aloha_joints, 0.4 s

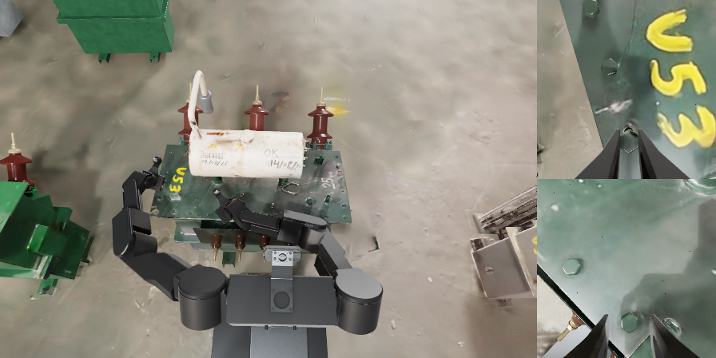R joints -46 -10 79 -74 -45 -34 63, 398 222 30, 30 37 -88, 70 -71 -6, 33. L joints 45 -48 -34 38 50 -38 -51, 530 523 26, 40 -13 -91, -30 -95 0, 15. Camera -93 44 1251, 47 -1 -88, 2 -100 2
[0.792, -0.837, -0.597, 0.669, 0.865, -0.659, -0.897, 0.15, -0.798, -0.171, 1.385, -1.300, -0.788, -0.594, 1.103, 0.33]

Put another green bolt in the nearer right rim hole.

[0.789, -0.827, -0.607, 0.645, 0.852, -0.660, -0.869, 0.00, -0.775, -0.163, 1.389, -1.279, -0.790, -0.581, 1.069, 0.33]
